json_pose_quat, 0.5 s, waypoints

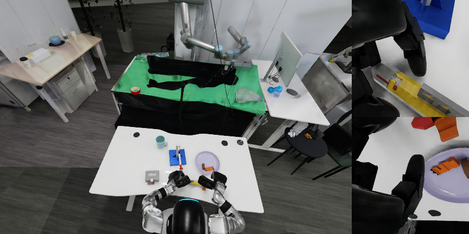R 270 -193 107, 0 20 -98, 99 -12 -2, 49, tips -11 54 133, -11 113 131, -48 45 62. L 293 -8 23, -7 -56 -82, -100 8 3, 49, tips 4 -58 133, 3 -114 132, -40 -46 63. Camera -86 56 1163, 66 2 -75, 5 -100 2
{"right": {"position": [0.270, -0.193, 0.107], "rotation": [0.075, -0.746, -0.659, -0.068], "gripper": 0.049, "thumb": [-0.011, 0.054, 0.133], "index": [-0.011, 0.113, 0.131], "middle": [-0.048, 0.045, 0.062]}, "left": {"position": [0.293, -0.008, 0.023], "rotation": [0.228, 0.653, -0.697, 0.189], "gripper": 0.049, "thumb": [0.004, -0.058, 0.133], "index": [0.003, -0.114, 0.132], "middle": [-0.040, -0.046, 0.063]}}

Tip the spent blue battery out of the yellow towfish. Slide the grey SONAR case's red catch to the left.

{"right": {"position": [0.277, -0.177, 0.116], "rotation": [0.068, -0.677, -0.728, -0.078], "gripper": 0.055}, "left": {"position": [0.294, 0.003, 0.040], "rotation": [0.232, 0.654, -0.695, 0.188], "gripper": 0.055}}
